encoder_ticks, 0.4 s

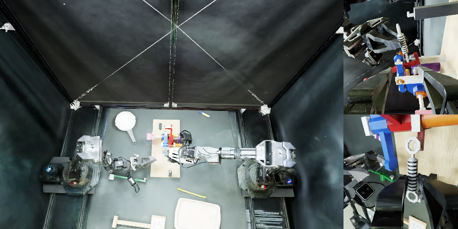R joints -9 4 23 0 29 88, 65 -7 122, 9 52 -85, -8 -85 -53, 13. L joints 9 26 66 0 -94 96, 71 78 114, 15 -99 4, 9 -2 -100, 39. Camera -218 11 1249, 43 -1 -90, 2 -100 2
1941,2099,2311,2043,2381,3049,13,2151,2345,2797,2049,978,3140,39

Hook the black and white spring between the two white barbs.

1944,2101,2320,2043,2372,3051,0,2151,2345,2797,2049,978,3140,40
